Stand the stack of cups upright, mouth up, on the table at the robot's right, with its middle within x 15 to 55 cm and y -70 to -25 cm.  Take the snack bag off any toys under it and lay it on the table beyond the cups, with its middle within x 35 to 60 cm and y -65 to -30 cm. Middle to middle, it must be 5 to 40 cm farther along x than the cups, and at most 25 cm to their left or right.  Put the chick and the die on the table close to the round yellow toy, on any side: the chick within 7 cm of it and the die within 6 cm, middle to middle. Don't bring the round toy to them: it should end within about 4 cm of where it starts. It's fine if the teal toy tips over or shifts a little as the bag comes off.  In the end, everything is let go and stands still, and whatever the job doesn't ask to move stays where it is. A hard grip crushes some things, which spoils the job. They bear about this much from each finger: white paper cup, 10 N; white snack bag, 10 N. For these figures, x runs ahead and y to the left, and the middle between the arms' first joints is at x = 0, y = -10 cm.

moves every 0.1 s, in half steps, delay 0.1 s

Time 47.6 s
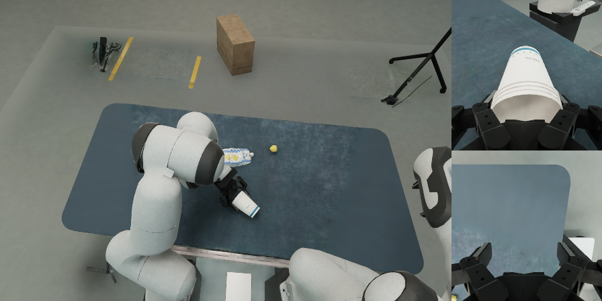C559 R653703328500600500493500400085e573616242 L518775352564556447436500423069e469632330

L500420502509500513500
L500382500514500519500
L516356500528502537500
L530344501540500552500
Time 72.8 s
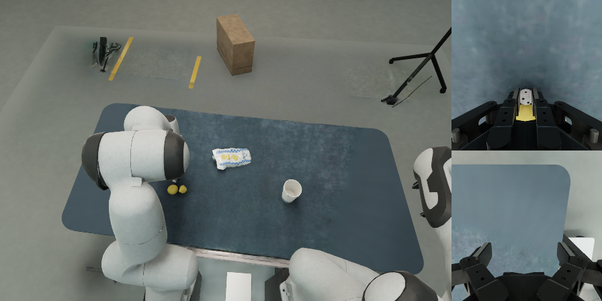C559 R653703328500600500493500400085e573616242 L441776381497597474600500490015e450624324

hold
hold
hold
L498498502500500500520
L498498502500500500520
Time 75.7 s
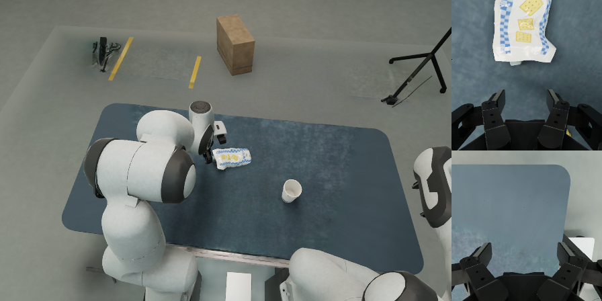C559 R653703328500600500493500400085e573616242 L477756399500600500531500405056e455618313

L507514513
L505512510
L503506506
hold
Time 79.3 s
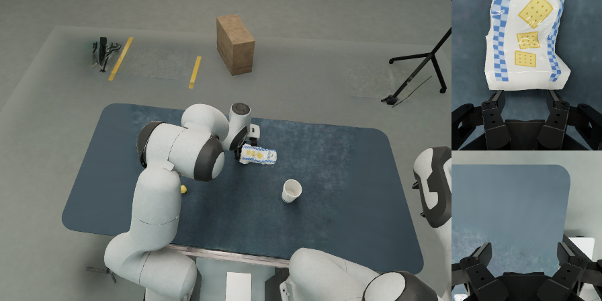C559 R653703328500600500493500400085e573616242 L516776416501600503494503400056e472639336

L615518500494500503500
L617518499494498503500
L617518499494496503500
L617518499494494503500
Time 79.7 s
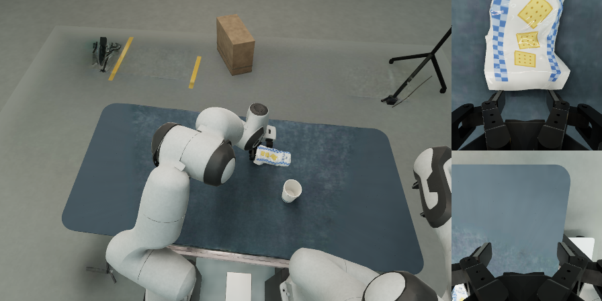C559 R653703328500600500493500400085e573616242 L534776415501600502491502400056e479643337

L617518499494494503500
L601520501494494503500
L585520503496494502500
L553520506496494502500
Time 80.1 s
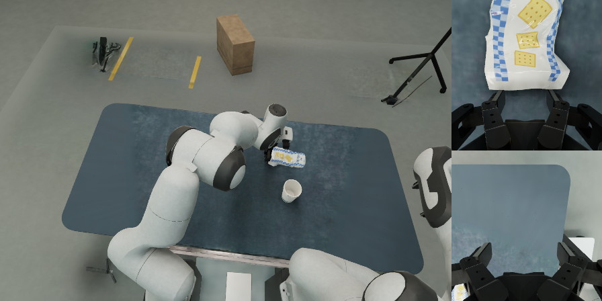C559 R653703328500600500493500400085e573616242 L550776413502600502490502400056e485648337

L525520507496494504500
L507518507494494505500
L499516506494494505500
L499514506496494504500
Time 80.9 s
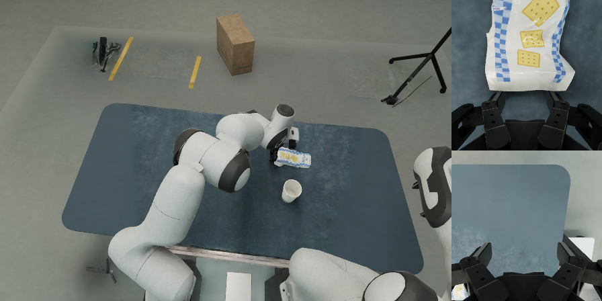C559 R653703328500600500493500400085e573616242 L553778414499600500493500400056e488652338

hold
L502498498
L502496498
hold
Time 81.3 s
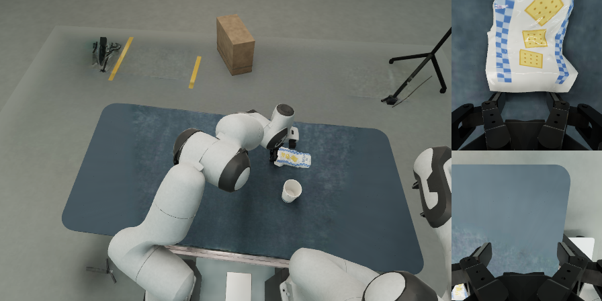C559 R653703328500600500493500400085e573616242 L553779415500600500494500400056e488653339

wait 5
L480488498
L462478500
L448440500
L437404497
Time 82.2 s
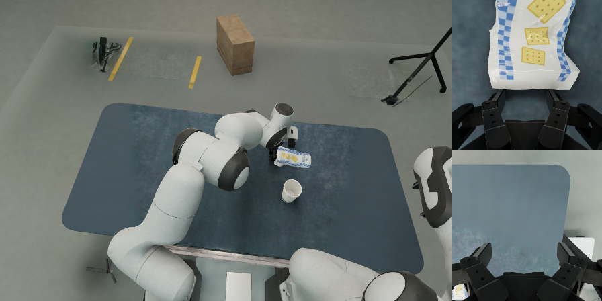C559 R653703328500600500493500400085e573616242 L551777416500600500495500400056e486651338

L433366493500504500529
L432342487500506500529
L438348481500506500526
L443364474498506498517
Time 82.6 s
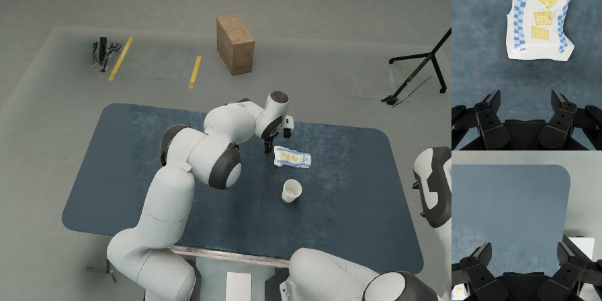C559 R653703328500600500493500400085e573616242 L543758419499600501495501400077e480642334

L457404470498504498508
L469436471496504496500
L481470472496504496500
L491490475495504494500
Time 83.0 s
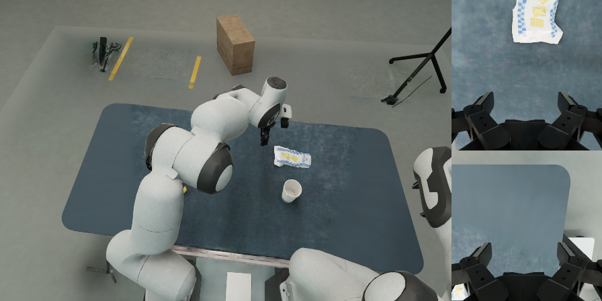C559 R653703328500600500493500400085e573616242 L538745418498600502495502400085e476634329

L495500476495504494500
L498502480495504494500
L498498482495504494500
L500496484495504494500
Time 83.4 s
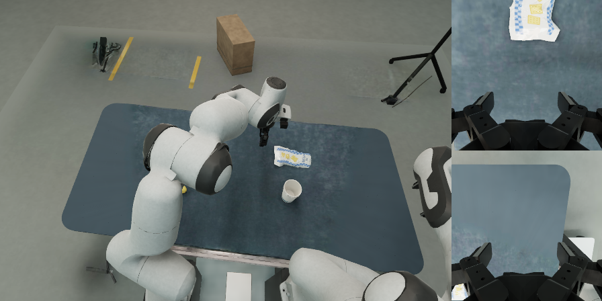C559 R653703328500600500493500400085e573616242 L537745417498600501494501400085e475633328

L499496488497502494500
L497496492
L498496496
hold
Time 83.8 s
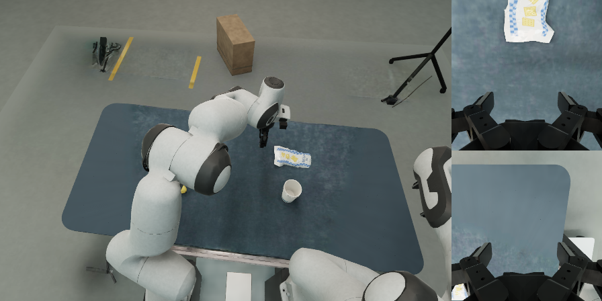C559 R653703328500600500493500400085e573616242 L537745415500600499493499400085e474632327

hold
L502502504
L502504504
L502504504
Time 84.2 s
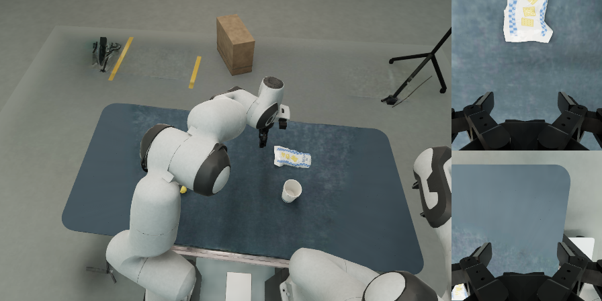C559 R653703328500600500493500400085e573616242 L537744415500600500493500400085e474631327

L502502504
hold
hold
hold
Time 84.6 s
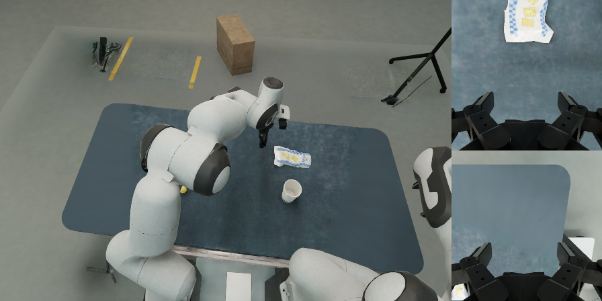C559 R653703328500600500493500400085e573616242 L537744415500600500493500400085e474631327

hold
hold
hold
hold
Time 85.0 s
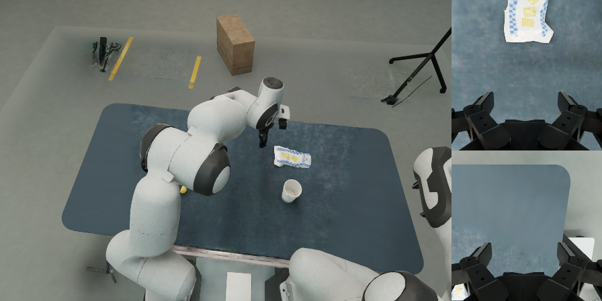C559 R653703328500600500493500400085e573616242 L537744415500600500493500400085e474631327

hold
hold
hold
hold
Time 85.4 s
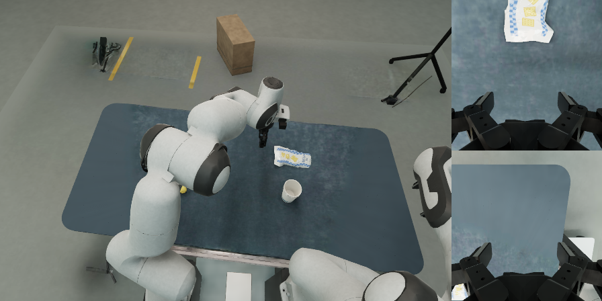C559 R653703328500600500493500400085e573616242 L537744415500600500493500400085e474631327

hold
hold
hold
hold
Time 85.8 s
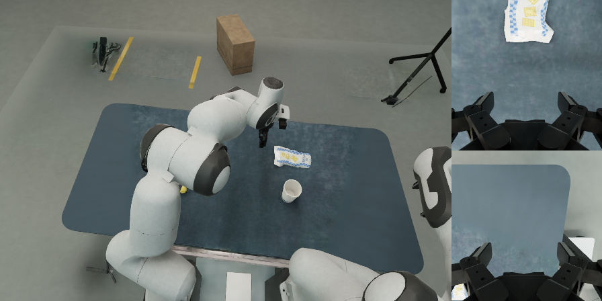C559 R653703328500600500493500400085e573616242 L537744415500600500493500400085e474631327

done
